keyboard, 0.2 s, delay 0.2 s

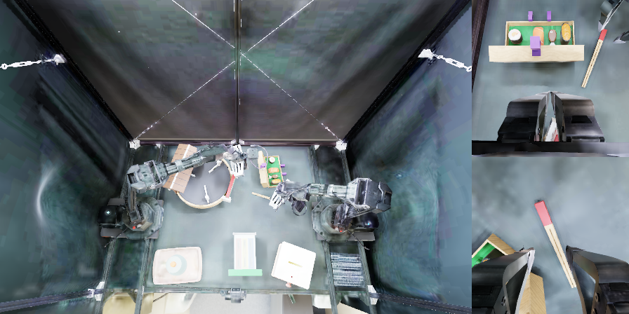R 199 1182 322, -4 100 7, -63 3 -78, 34. L 46 1082 443, 49 87 4, 8 0 -100, 0. Camera 1245, 0 91 42, 100 0 0

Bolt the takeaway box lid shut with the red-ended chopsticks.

R> d4 f7 s1 q1 L> d8 f22 w14
